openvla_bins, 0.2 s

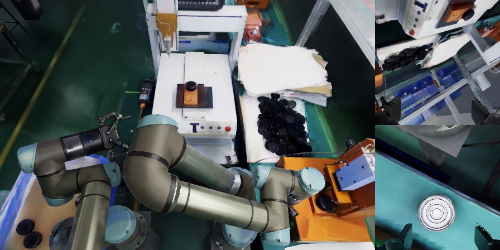R 365 332 887, -1 55 84, -43 -76 49, 78. L -184 14 734, 82 -27 50, -31 -95 0, 87. Camera 993, 1 -54 -84

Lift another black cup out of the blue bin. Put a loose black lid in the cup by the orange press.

134 87 116 129 89 69 227 128 128 128 128 128 128 254
